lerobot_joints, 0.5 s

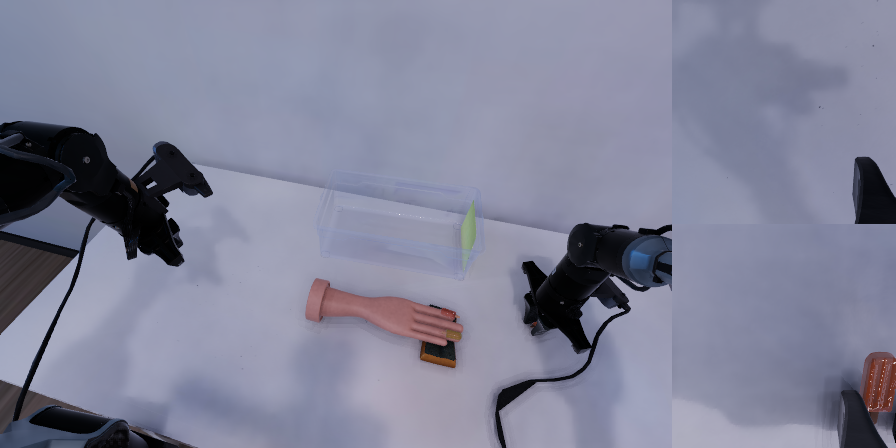R joints 8 122 -78 1 50 70, 387 -253 12, -1 0 -100, -89 -45 0, 17. L joints 5 67 -52 2 59 35, 257 339 199, 33 5 -94, -45 -87 -21, 20. Camera 2 5 603, 65 19 -74, 28 -96 0
{"right_j1.pos": 7.6, "right_j2.pos": 121.6, "right_j3.pos": -77.7, "right_j4.pos": 0.5, "right_j5.pos": 49.6, "right_j6.pos": 70.4, "right_grip.pos": 17, "left_j1.pos": 5.2, "left_j2.pos": 67.4, "left_j3.pos": -52.4, "left_j4.pos": 1.9, "left_j5.pos": 58.7, "left_j6.pos": 34.9, "left_grip.pos": 20}

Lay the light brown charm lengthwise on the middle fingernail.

{"right_j1.pos": 7.6, "right_j2.pos": 120.9, "right_j3.pos": -78.1, "right_j4.pos": 0.5, "right_j5.pos": 50.8, "right_j6.pos": 70.4, "right_grip.pos": 10, "left_j1.pos": 5.2, "left_j2.pos": 67.4, "left_j3.pos": -52.4, "left_j4.pos": 1.9, "left_j5.pos": 58.7, "left_j6.pos": 34.9, "left_grip.pos": 19}
